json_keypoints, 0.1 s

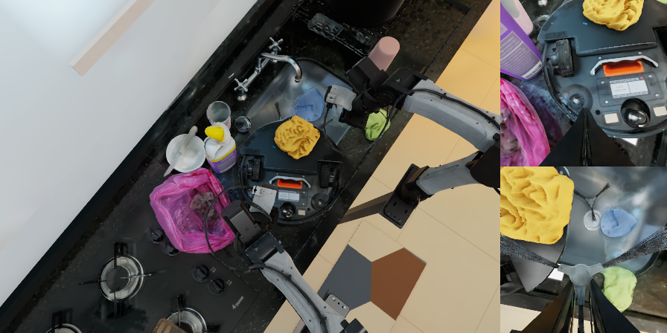R 313 -279 298, 25 4 -97, 30 -95 4, 19. L 354 76 273, 29 -59 -76, -90 -43 -1, 0. Camera 297 198 1135, 16 -21 -96, -79 -61 0
{"right": {"points": [282.5, -283.3, 413.8, 306.8, -259.9, 297.0, 318.6, -297.3, 298.6]}, "left": {"points": [319.4, 146.2, 363.4, 345.1, 71.7, 272.4, 363.1, 80.3, 272.7]}}

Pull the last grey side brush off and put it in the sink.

{"right": {"points": [303.4, -309.8, 398.1, 324.7, -288.0, 281.6, 333.4, -306.0, 281.5]}, "left": {"points": [333.0, 150.3, 361.8, 356.3, 70.5, 274.6, 374.7, 78.5, 274.5]}}
